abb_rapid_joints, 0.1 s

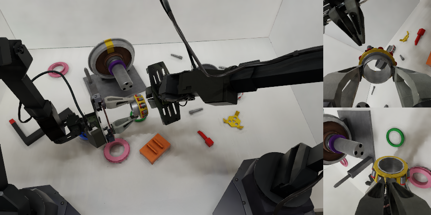R joints 50 -7 47 -37 18 156, 267 -22 196, 50 35 -79, -80 -17 -58, 0. L joints -12 38 52 64 -90 59, 277 32 141, 24 -97 -1, -49 -11 -87, 50. Camera -119 -3 715, 56 -8 -83, -15 -99 -1
T_ROB_R: MoveAbsJ [50.2,-6.8,46.6,-37.4,17.5,156.3], vmax, fine, tool0;
T_ROB_R: g_MoveTo 0.0;
T_ROB_L: MoveAbsJ [-11.5,37.7,52.4,64.3,-89.6,59.4], vmax, fine, tool0;
T_ROB_L: g_MoveTo 49.6;

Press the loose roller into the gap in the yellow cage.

T_ROB_R: MoveAbsJ [50.3,-6.0,47.4,-37.2,17.2,155.9], vmax, fine, tool0;
T_ROB_L: g_MoveTo 6.7;
